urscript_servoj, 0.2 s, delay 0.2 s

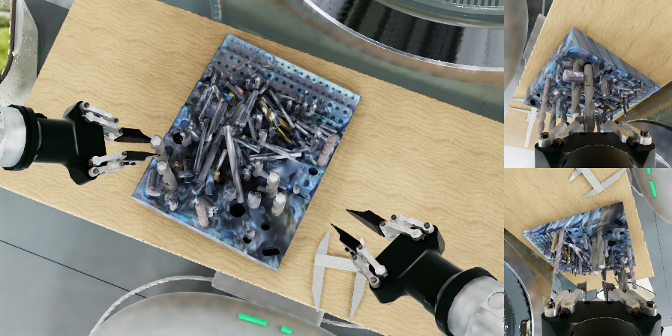R joints 52 18 -92 140 -93 30 -5, 329 -33 491, 31 64 -70, -90 44 1, 23. L joints 151 -11 -103 -128 127 -26 -31, 344 219 434, 34 -58 -74, 86 51 0, 16. Camera 202 34 1221, 20 7 -98, 34 -94 0
servoj([0.9027, 0.3168, -1.6137, 2.4460, -1.6310, 0.5236, -0.0824]) # right
rq_move(194) # right
servoj([2.6379, -0.1936, -1.7898, -2.2263, 2.2126, -0.4474, -0.5496]) # left
rq_move(213) # left

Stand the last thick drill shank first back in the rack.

rq_move(192) # right
servoj([2.6541, -0.1990, -1.7602, -2.2090, 2.2174, -0.3838, -0.5413]) # left
rq_move(255) # left
